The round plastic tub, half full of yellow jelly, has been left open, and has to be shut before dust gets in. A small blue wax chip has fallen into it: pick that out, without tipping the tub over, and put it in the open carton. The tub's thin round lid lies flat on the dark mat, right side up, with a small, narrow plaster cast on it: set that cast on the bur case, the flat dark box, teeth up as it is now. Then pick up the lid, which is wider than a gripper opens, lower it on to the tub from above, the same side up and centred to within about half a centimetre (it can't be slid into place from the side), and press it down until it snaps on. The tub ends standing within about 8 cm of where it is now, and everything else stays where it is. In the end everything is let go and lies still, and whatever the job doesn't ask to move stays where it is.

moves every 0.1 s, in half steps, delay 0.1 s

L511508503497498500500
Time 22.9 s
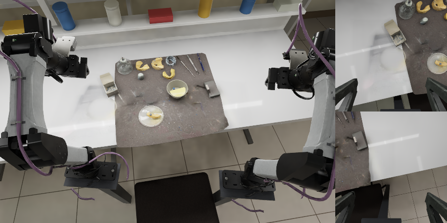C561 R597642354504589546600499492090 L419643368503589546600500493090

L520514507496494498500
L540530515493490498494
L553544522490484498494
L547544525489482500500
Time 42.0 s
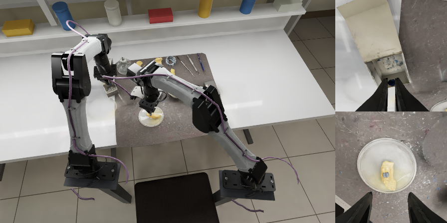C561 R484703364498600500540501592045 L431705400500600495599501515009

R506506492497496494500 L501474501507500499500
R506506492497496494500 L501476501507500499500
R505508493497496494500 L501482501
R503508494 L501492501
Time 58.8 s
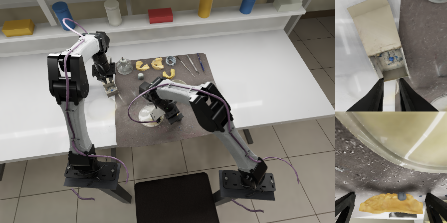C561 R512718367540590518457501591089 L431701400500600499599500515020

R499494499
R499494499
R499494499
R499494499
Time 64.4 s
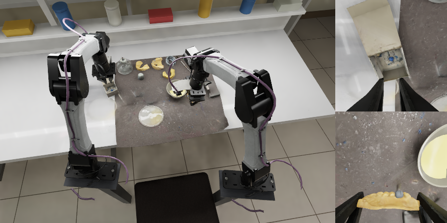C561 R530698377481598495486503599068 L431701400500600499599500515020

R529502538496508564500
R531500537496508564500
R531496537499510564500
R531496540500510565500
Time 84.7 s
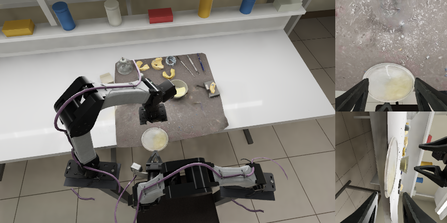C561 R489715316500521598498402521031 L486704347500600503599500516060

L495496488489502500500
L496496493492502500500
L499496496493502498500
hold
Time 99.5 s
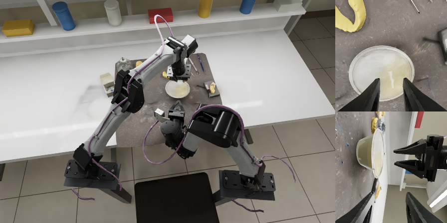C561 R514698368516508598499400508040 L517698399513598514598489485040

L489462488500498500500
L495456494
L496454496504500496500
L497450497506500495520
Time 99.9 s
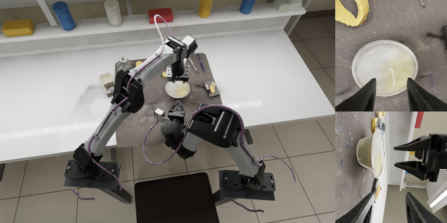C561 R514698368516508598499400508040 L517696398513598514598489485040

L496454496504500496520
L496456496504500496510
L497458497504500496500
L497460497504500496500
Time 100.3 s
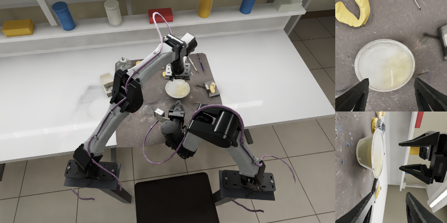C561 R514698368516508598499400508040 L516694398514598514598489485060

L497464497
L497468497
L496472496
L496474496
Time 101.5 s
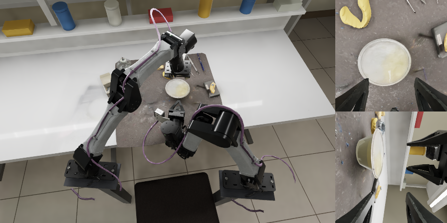C561 R514698368516508598499400508040 L516689397515598516598487485060

hold
hold
hold
hold
L503496503
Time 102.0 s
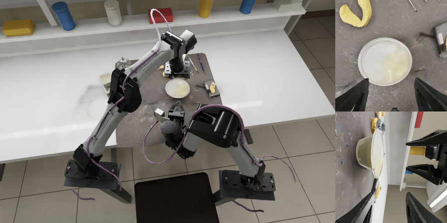C561 R514698368516508598499400508040 L516689397515598516598488485060

L503496503
L503496503
L501498501
hold
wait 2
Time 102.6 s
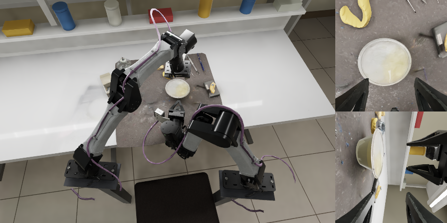C561 R514698368516508598499400508040 L516689397515598516598487485060

done
